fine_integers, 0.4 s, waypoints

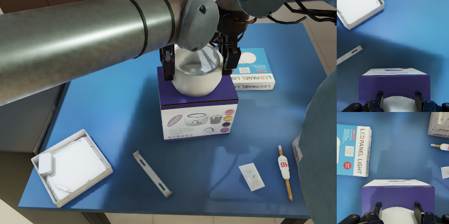R 549 -112 215, 0 0 -100, -99 -12 0, 54. L 531 34 214, 5 1 -100, 99 13 5, 54. Camera -5 -11 700, 63 6 -78, 5 -100 -4
54871,-11164,21451,-23449,20836,-30,5443,53097,3393,21447,20494,23347,648,5405

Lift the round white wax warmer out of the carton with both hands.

54718,-10860,20627,-23492,20776,78,5408,52996,2970,20880,20491,23259,543,5359
